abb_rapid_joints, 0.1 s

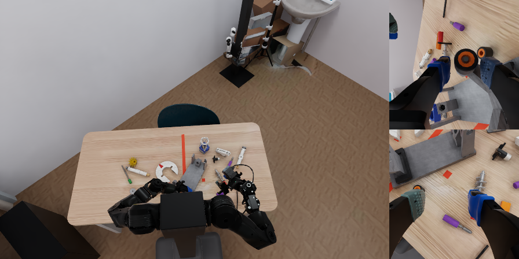R joints -35 48 20 110 48 34 -26, 210 -194 165, 50 50 -71, 59 -79 -14, 50. L joints -23 -38 61 90 59 -13 -43, 169 -17 115, -7 -86 -51, -31 50 -81, 36. Camera -162 -38 1334, 50 -3 -86, -8 -100 -1
T_ROB_R: MoveAbsJ [-34.5,48.4,20.1,109.7,48.0,34.0,-26.5], vmax, fine, tool0;
T_ROB_R: g_MoveTo 50.4;
T_ROB_L: MoveAbsJ [-23.2,-38.4,60.9,90.2,59.3,-13.5,-43.0], vmax, fine, tool0;
T_ROB_L: g_MoveTo 36.2;

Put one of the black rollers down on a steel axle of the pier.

T_ROB_R: MoveAbsJ [-31.4,44.7,12.2,102.8,33.9,40.1,-13.2], vmax, fine, tool0;
T_ROB_R: g_MoveTo 51.6;
T_ROB_L: MoveAbsJ [-23.2,-38.4,60.9,90.2,59.3,-13.5,-42.9], vmax, fine, tool0;
T_ROB_L: g_MoveTo 37.7;
